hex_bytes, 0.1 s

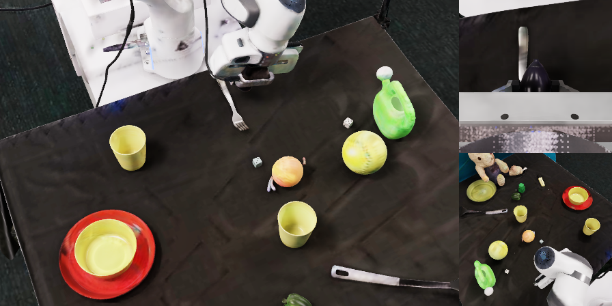R 36 1061 897, -30 95 7, 91 26 32, 38. Camera 1126, 0 84 55, 100 0 0

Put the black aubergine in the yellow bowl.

7FF7FC80780080080099D
